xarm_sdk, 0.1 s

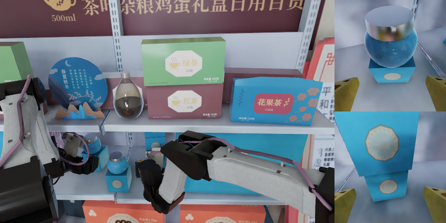R 472 106 -239, 99 3 -14, 2 -100 -3, 94. L 462 385 -213, 87 -21 -45, -25 -97 -2, 93. Camera -238 8 364, 88 6 -47, 5 -100 -3
right.set_servo_cartesian([471.5, 106.0, -239.5, -166.2, -81.8, -12.2])
right.set_gripper_position(850)
left.set_servo_cartesian([461.6, 384.7, -212.8, -177.3, -63.3, -16.9])
left.set_gripper_position(842)

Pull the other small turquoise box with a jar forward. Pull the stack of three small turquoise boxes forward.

right.set_servo_cartesian([484.1, 108.8, -257.5, -180.4, -81.8, 6.7])
left.set_servo_cartesian([471.3, 381.1, -224.3, -181.8, -62.2, -12.1])
left.set_gripper_position(847)
